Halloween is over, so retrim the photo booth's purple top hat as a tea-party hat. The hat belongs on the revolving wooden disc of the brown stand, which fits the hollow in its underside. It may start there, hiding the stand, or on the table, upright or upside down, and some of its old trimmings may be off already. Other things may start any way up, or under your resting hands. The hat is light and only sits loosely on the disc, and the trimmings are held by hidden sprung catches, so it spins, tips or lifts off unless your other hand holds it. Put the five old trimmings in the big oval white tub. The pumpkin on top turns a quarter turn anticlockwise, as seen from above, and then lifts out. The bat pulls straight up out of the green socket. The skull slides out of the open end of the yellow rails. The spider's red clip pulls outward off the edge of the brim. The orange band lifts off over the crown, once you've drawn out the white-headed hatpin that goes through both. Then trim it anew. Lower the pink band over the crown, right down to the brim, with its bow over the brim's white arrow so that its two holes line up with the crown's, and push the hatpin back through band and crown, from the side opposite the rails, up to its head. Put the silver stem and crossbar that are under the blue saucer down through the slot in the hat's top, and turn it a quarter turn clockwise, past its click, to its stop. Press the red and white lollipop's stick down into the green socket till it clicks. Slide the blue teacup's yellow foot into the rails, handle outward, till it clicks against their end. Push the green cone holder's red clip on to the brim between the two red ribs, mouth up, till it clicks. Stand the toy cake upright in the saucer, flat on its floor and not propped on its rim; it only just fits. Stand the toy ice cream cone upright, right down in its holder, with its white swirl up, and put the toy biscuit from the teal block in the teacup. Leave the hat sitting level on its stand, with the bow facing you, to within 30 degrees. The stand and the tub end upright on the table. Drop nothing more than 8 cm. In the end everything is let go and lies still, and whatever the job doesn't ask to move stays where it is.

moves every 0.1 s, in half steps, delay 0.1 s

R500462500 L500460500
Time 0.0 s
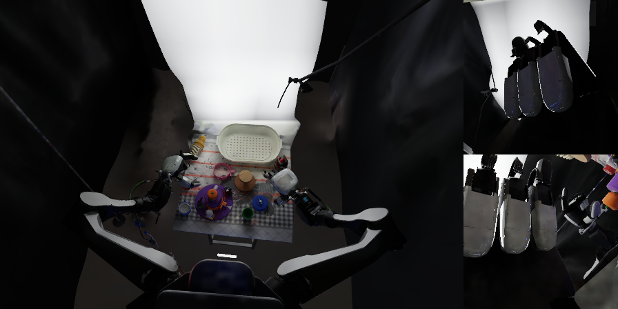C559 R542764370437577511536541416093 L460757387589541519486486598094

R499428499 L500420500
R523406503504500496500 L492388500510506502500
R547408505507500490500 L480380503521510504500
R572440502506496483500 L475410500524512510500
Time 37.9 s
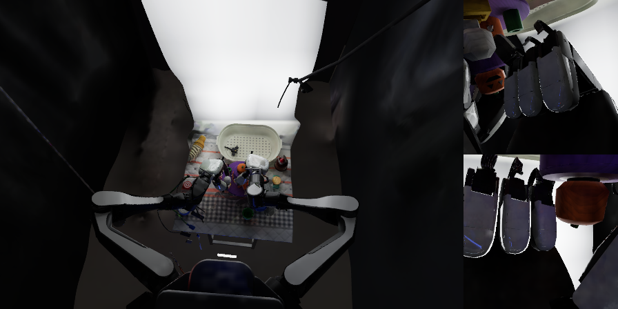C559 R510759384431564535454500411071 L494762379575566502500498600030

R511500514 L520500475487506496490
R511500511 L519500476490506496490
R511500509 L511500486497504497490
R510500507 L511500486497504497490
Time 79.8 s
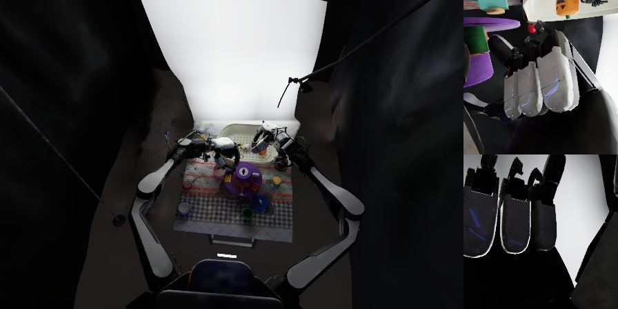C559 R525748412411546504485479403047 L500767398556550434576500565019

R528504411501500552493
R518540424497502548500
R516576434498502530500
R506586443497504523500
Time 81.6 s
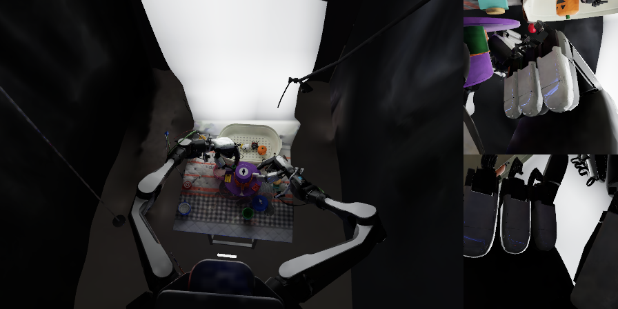C559 R529764387401501510490474404039 L500767398556550434576500565019

R486514497501498501464
R493506499501498501464
R497502500500500500477
R500502500500500500490
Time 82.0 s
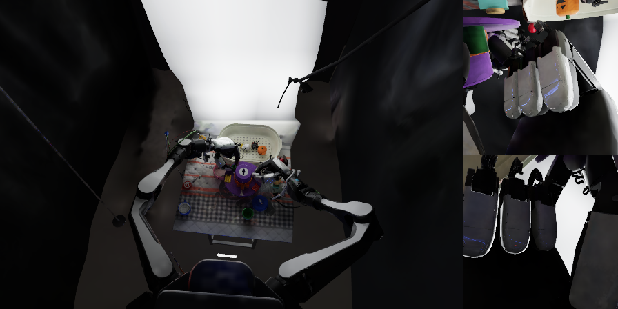C559 R526766386400500510491474404014 L500767398556550434576500565019

R500502500500500500490
R500502500500500500490
R511502500
R521502499
R537502498
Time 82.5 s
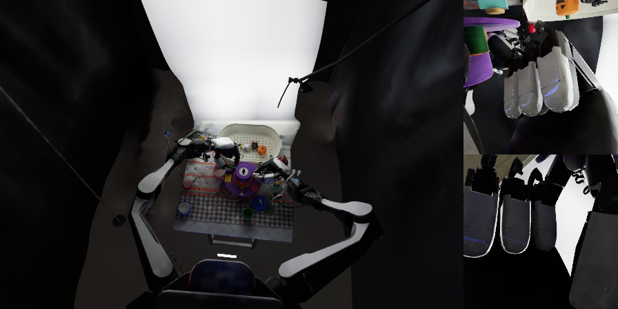C559 R526766386400499510491474404014 L500767398556550434576500565019

R545502495
R558502496
R562502498
R561504499
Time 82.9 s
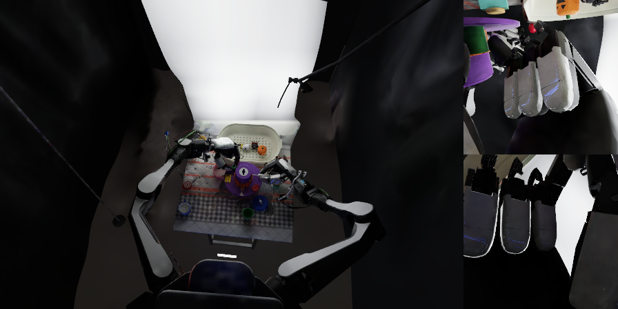C559 R533766385400497509492473404014 L500767398556550434576500564019

R554504501
R545502500
R528502500
R521502499
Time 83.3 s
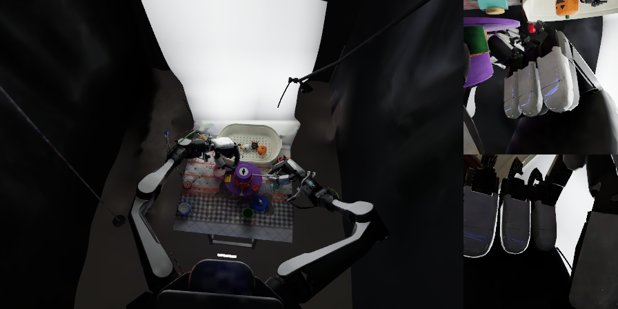C559 R542766384400498509492474404014 L500767398556550434576500565019

R520502500
R523502500
R521500499
R520500500
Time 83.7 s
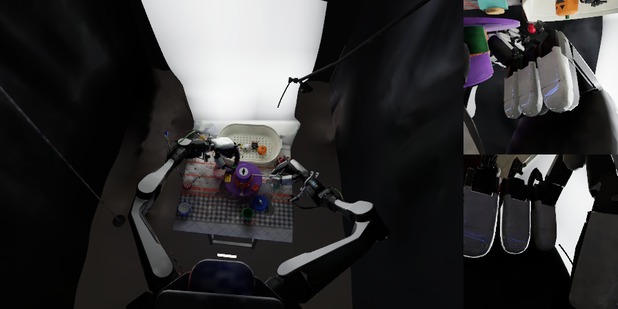C559 R545766384400499509491474404014 L500767398556550434576500565019

R520502500
R517500500
R511500500
R504500501
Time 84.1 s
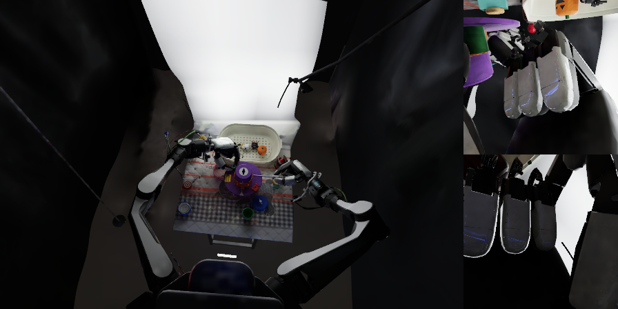C559 R548767384400499509491473404014 L500767398556550434576500565019

R503500503
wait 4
R523478500499506501491 L496500496500490500490
R542456500497514503491 L492500491500482500490
R547458502500514500491 L489500491499482501490
